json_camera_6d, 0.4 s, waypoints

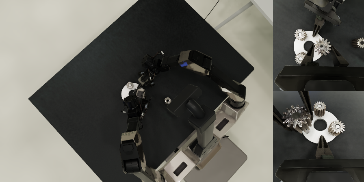R 16 -24 1141, -58 65 49, -70 -71 11, 0. L 27 25 1084, 20 -54 82, 96 27 -6, 50. Camera 1145, -2 -13 -99
{"right": {"position": [0.016, -0.024, 1.141], "rotation": [-0.421, 0.281, -0.862, -0.696, -0.710, 0.108], "gripper": 0.000}, "left": {"position": [0.027, 0.025, 1.084], "rotation": [0.192, -0.799, -0.570, 0.960, 0.272, -0.058], "gripper": 0.050}}

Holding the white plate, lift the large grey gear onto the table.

{"right": {"position": [0.016, -0.023, 1.141], "rotation": [-0.420, 0.281, -0.863, -0.696, -0.710, 0.108], "gripper": 0.000}, "left": {"position": [0.027, 0.017, 1.072], "rotation": [0.186, -0.780, -0.598, 0.962, 0.268, -0.050], "gripper": 0.009}}
